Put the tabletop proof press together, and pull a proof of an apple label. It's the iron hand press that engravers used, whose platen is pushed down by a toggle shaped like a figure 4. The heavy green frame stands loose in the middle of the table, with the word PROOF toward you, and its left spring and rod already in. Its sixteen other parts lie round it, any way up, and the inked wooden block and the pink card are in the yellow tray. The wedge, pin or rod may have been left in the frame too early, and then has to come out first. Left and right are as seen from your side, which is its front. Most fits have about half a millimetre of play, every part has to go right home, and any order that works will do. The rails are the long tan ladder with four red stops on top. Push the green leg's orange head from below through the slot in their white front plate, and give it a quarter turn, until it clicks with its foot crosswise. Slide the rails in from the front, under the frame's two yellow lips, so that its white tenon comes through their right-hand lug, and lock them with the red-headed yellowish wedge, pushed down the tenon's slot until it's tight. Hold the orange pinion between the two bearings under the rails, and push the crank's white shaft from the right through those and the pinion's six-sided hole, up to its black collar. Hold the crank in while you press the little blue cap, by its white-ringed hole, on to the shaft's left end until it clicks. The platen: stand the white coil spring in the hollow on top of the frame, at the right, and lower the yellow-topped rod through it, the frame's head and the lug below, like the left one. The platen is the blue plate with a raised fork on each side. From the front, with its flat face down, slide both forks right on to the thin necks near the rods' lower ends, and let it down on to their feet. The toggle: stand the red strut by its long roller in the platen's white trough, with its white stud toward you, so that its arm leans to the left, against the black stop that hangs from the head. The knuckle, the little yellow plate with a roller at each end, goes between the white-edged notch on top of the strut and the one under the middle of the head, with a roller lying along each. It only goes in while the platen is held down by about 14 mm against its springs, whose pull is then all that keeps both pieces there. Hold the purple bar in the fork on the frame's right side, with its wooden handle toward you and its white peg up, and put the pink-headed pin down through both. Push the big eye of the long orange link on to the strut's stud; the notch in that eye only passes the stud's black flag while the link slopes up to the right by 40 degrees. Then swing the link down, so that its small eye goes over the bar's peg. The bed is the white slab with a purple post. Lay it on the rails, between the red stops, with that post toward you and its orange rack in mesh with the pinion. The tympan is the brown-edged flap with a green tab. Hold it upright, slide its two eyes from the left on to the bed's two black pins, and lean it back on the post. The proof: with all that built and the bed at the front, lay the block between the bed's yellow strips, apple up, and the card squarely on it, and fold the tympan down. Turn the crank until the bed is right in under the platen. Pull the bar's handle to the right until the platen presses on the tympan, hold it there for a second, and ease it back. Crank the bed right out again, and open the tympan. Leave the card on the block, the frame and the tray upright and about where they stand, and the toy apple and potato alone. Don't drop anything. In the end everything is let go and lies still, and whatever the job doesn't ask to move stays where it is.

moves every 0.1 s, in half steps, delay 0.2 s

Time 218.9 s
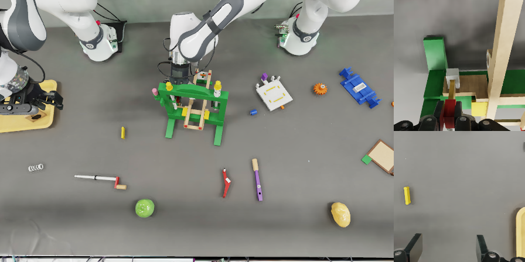C572 R360689342500600500400500500059e358594460 L468736368488583446598501480012e573616426

L498520498
L498520498
L498520498
L498522498
L498520500
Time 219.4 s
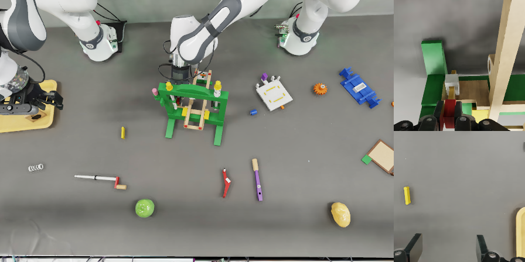C572 R360689342500600500400500500059e358594460 L468739368488583446598501480012e572618425

L498520500
L500500500
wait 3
L500502500
hold
L500508500
L500510500
L500516500
L500522500
L500528500
L500534500
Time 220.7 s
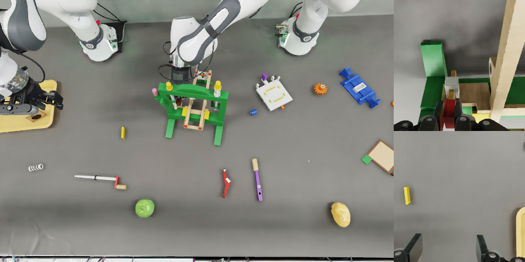C572 R360689342500600500400500500059e358594460 L468740368488583445598501480012e571619425

L500538500
L500544500
L500548500
L500552502
L500556502
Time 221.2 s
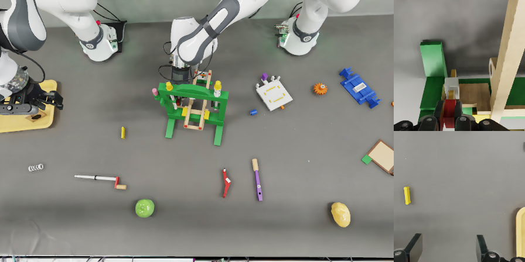C572 R360689342500600500400500500059e358594460 L468740367488582445598501481012e571619425

L500562502
L500566502
L500570502
L500570502
L500572502
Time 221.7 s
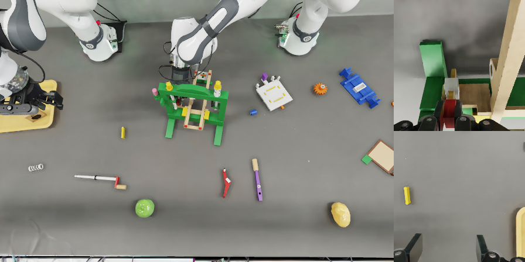C572 R360689342500600500400500500059e358594460 L468740367488582444598501481012e570619425

L500500500500500500490
hold
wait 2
L500500500500500500514
L500500500500500500508
L500500500500500500508
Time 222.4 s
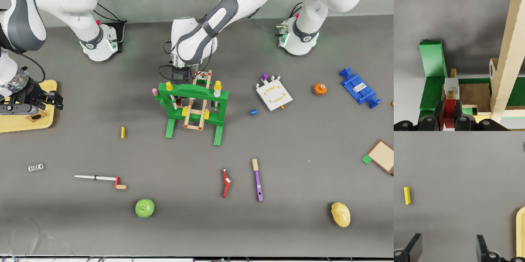C572 R360689342500600500400500500059e358594460 L468740367488581443598501481012e570619425

hold
hold
hold
hold
hold
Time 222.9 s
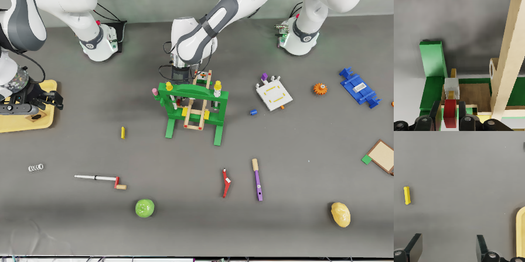C572 R360689342500600500400500500059e358594460 L468740367488581443598501481020e570619425

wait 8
R504504496500504500500 L502494504
R507508490500508502500 L503488508
R517516477498518502500 L507472520
R524526461496528504500 L514456531500498500500
R534538442496538506500 L534442536502490502500
R539550426496544508500 L553434541504482502500
R537558414495546510500 L584436539506468504500
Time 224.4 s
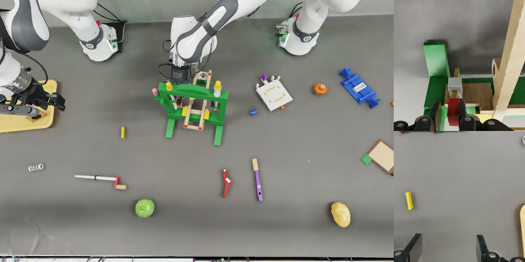C572 R362690341500600498401500511059e358594458 L468739369487581443598502480020e571618426

R536558406495548512500 L610446533508456503500
R536554400495548510500 L629458524510450503500
R536552400495548510500 L635468519510446503500
R525538415496534508500 L609478515508458503500
R527538418496534508500 L607480517508458503522
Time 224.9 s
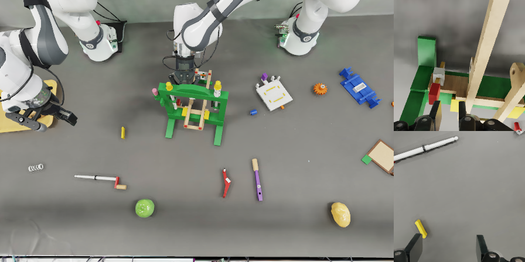C572 R371698332495600496409497542059e359595448 L478730373494582443600507500020e577610432

R531540416495538510500 L611480521510454505522
R527532428496530508500 L593482520508462503521
R535538422496532508500 L599478520508460503508
R539544416493536510500 L607476521508454504500
R533536428496528508500 L591480522508464503500
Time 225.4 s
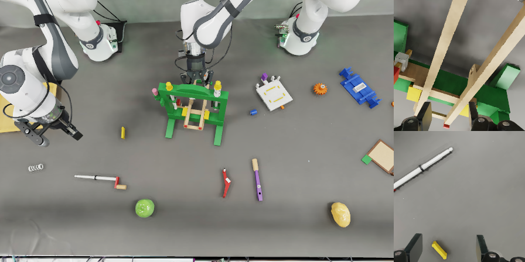C572 R375704323491599496423495563059e360598436 L492728373504584446596511525042e584605435

R539542424496530508500 L597478522508460503500
R539546418495536510500 L607476523508454504500
R528538430495528510500 L589480522506464502500
R533544426497532510500 L595478522506460504500
R533548422497538512500 L603478525506454504500
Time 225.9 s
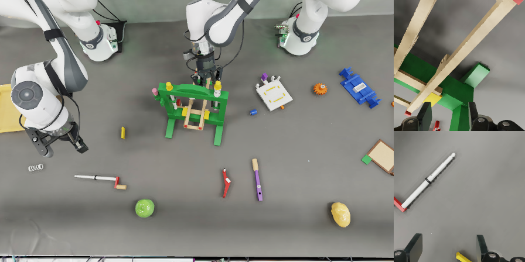C572 R382709314487599495439496579059e361602425 L505726374513586451587513547042e589601439

R537552414497546514500 L615478525508446506500
R544558409495548514500 L621476524508444506500
R546562405495548514500 L623474522508444506500
R546564403495550514500 L623474522505442508500
R542564402495550516500 L621474524505442508500
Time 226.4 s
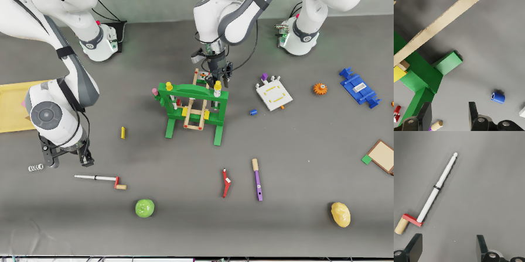C572 R389715304483599497464497593059e364609413 L520724375522588459570515570042e596598443

R542564402495550516500 L619476526505442508500
R540560408495546516500 L617478527505442508500
R537558414495540516500 L612480529505442508500
R529548428495530514500 L610482529505442508500
R522540441497522512500 L606482531505442508500
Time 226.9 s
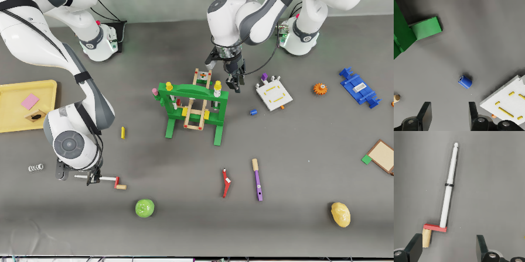C572 R397723292479598501496498600059e371622399 L538721375530590469541517590042e603595448

R515530459497512510500 L604484531505442508500
R508520472497506508500 L602484533505442508500
R507516480499502508500 L598486532505442510500
R505514488499500508500 L596486532505442510500
R505516490499500508500 L594488534505442510500
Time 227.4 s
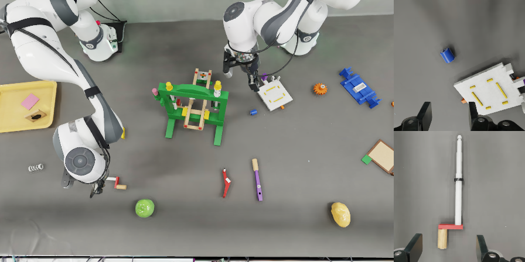C572 R399727285477597502508500600059e376633392 L555719376535592481506517598042e609593453

R507520490499500508500 L590488534505442510500
R507520490499500508500 L588488536505442510500
R505516490 L584490537505442510500
R499508492 L582490537507442510500
R494500494 L578492537507442510500
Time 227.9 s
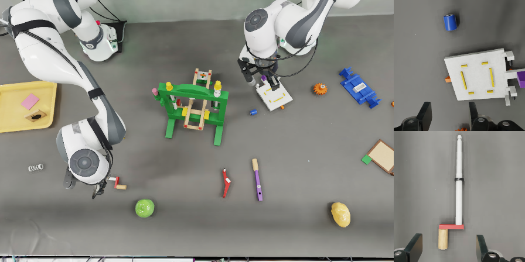C572 R400728284475597503509500600059e377635392 L570718377535593494471517594042e615593457

R492494497 L574494537505442510500
R494492500 L570494536505442510500
R496494504 L568496538505442510500
R498496504 L566496538505442512500
R498498506 L562496538505442512500
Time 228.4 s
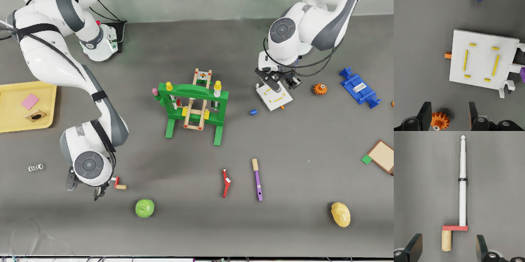C572 R400729283473596502509501600059e378637391 L585718378532594507440515578042e618593460

R498498506 L560496538505442512500
R498498506 L556498538505442512500
R500498506 L552498537505442512500
R500498506 L550500537507442512500
R500498506 L546500537507442512500
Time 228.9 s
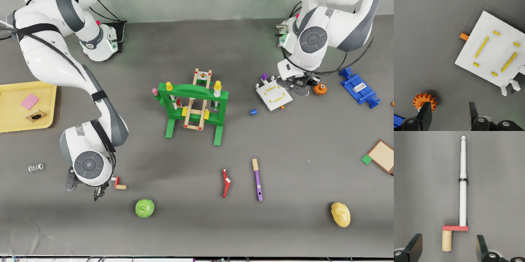C572 R400729282473596502509501600059e378637391 L598718379525595517416512553042e621593462

R500500506 L544502535505442514500
R500500506 L542502535505442514500
R500502506 L540502535505442514500
R500502504 L536502532505442514500
L532502532505442514500
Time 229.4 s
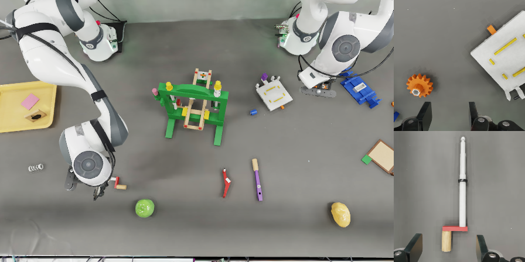C572 R400729283473596502509500600059e378636391 L609720380514596526402509520042e622593462

L530504530505442514500
L528504530505442514500
R502500496 L526506528505442514500
R502500496 L525508524505442514500
R502500496 L523510521505442516500
